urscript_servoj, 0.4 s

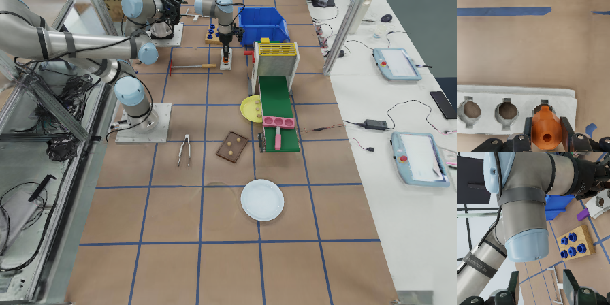R joints 119 -124 147 -175 -67 76, 227 21 365, 52 73 -44, -25 -36 -90, 48. L joints -111 -107 -118 -45 90 -20, 420 62 60, 0 -1 -100, -1 -100 1, 32. Camera 427 -1124 998, 0 50 -87, 100 -1 -1
servoj([2.0728, -2.1707, 2.5637, -3.0464, -1.1651, 1.3347]) # right
rq_move(116) # right
servoj([-1.9433, -1.8665, -2.0531, -0.7837, 1.5710, -0.3414]) # left
rq_move(162) # left

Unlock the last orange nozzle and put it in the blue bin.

rq_move(114) # right
servoj([-1.9461, -1.8473, -2.0426, -0.8124, 1.5725, -0.3429]) # left
rq_move(255) # left
